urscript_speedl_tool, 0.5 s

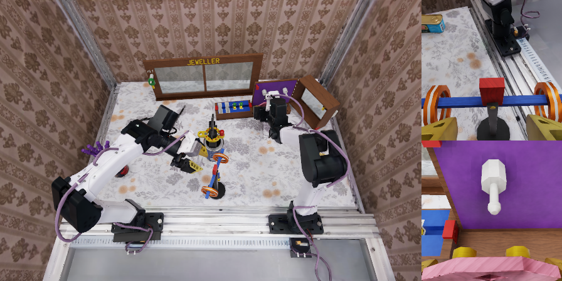R 217 830 654, -7 48 88, 100 -1 8, 72. L -57 689 323, 82 50 -28, -32 -1 -95, 46. Camera 947, -3 86 50, 100 4 0

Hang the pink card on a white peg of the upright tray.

speedl(in_tool([0.009, 0.001, 0.012, 0.00, 0.00, 0.00]), a=5) # right
rq_move(169) # right
speedl(in_tool([0.000, 0.000, 0.000, 0.00, 0.00, 0.00]), a=5) # left
rq_move(128) # left
